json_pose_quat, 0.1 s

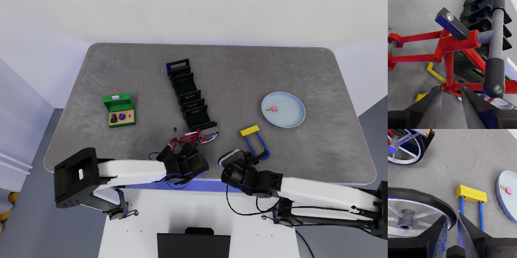R 198 -143 122, 81 1 -59, 37 -78 50, 8. L 233 59 82, 79 -2 -61, 48 -59 65, 21. Camera -87 15 852, 46 2 -89, 3 -100 -1
{"right": {"position": [0.198, -0.143, 0.122], "rotation": [0.147, 0.840, 0.297, 0.430], "gripper": 0.008}, "left": {"position": [0.233, 0.059, 0.082], "rotation": [0.210, 0.802, 0.400, 0.391], "gripper": 0.021}}

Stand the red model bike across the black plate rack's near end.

{"right": {"position": [0.214, -0.128, 0.113], "gripper": 0.000}, "left": {"position": [0.217, 0.082, 0.106], "rotation": [0.200, 0.846, 0.288, 0.401], "gripper": 0.022}}
